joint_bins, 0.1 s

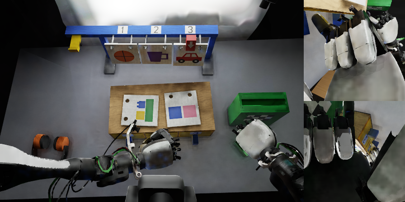R joints -88 -36 31 22 64 -106, 284 -282 67, -4 8 -100, -88 -48 0, 82, tips 35 129 70, 40 21 79, 26 76 4, 40 74 -8, 53 73 -26. L joints 55 -72 47 21 -39 123, 312 19 46, 20 -19 -96, 1 -98 19, 34, tips 36 -104 71, 36 -44 73, 20 -73 12, 33 -72 -2, 47 -71 -16. Camera 145 -4 862, 35 6 -93, -1 -100 -7

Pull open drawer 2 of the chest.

128 128 128 128 128 128 229 128 128 128 128 128 128 128 128 128 128 128 128 128 128 128 128 127 129 129 127 127 94 128 128 128 128 128 128 128 128 128 128 128 128 128 128 128
